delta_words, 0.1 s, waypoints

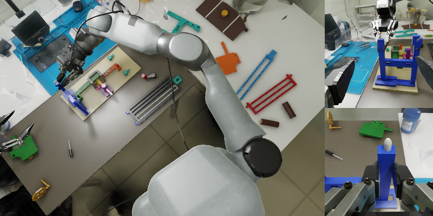R -395 922 339, -61 51 -60, -70 0 71, 18. L -481 860 198, 53 17 83, 84 1 -54, 79. Camera 1074, 0 96 26, 100 0 0

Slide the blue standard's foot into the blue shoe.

R left 6 away 7 tipaway 0 close 18 L right 0 tipaway 0 open 1
